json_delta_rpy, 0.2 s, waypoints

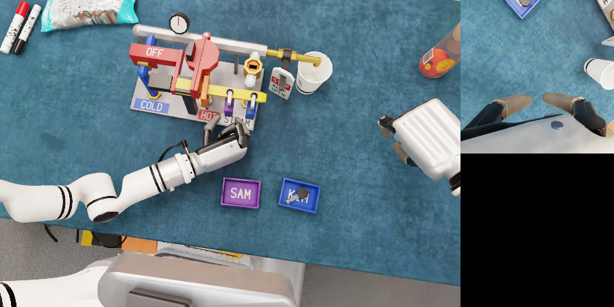R 321 -305 189, 14 13 -98, 72 67 20, 13, tips -4 78 123, -2 117 129, -9 86 77, -27 85 72, -46 91 69. L 360 -5 60, 96 7 -27, 6 -100 -4, 30, tips -2 69 134, 0 123 142, 10 86 85, 28 87 81, 46 93 78. Camera 127 -52 755, 22 4 -97, 15 -99 -1

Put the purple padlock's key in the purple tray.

{"right": {"position": {"x": 1.2, "y": 1.2, "z": 1.1}, "rotation": {"roll": 0.2, "pitch": -0.3, "yaw": 0.2}, "grip": 0.20, "thumb": {"thumb_x": 0.0, "thumb_y": 0.4, "thumb_z": -0.1}, "index": {"index_x": 0.0, "index_y": -0.5, "index_z": -0.2}}, "left": {"rotation": {"roll": 0.1, "pitch": -0.1, "yaw": -0.2}, "grip": 0.28}}
